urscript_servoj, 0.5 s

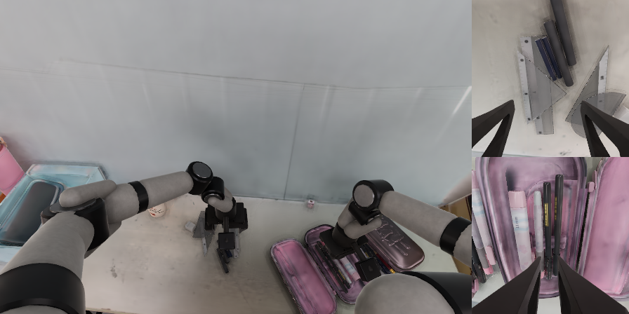R joints -42 65 -55 -105 -92 -68 -21, 355 -267 64, 0 0 -100, -37 93 0, 17. L joints -58 18 -74 -70 -43 -39 -61, 441 30 44, -2 1 -100, -5 100 1, 73. Camera -4 -13 792, 71 2 -70, 1 -100 -2
servoj([-0.7327, 1.1306, -0.9521, -1.8404, -1.6105, -1.1835, -0.3671]) # right
rq_move(206) # right
servoj([-1.0209, 0.3198, -1.2888, -1.2145, -0.7458, -0.6741, -1.0620]) # left
rq_move(49) # left

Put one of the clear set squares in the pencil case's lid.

servoj([-0.7399, 1.1255, -0.9522, -1.8354, -1.6012, -1.2027, -0.3759]) # right
servoj([-1.0170, 0.3186, -1.2847, -1.2135, -0.7587, -0.6537, -1.0471]) # left
rq_move(45) # left
